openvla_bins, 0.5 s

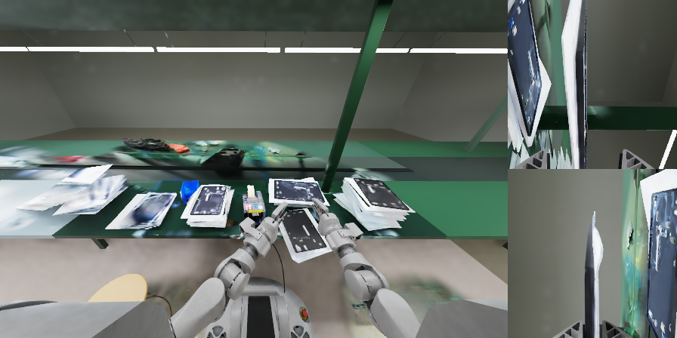R 292 158 696, -9 -50 86, 0 87 50, 9. L 136 179 645, 61 -39 69, 1 -87 -50, 44. Base. Camera 672, 0 -87 -50

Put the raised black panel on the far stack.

134 121 142 127 125 126 0 105 124 135 118 112 126 93 128 128 128
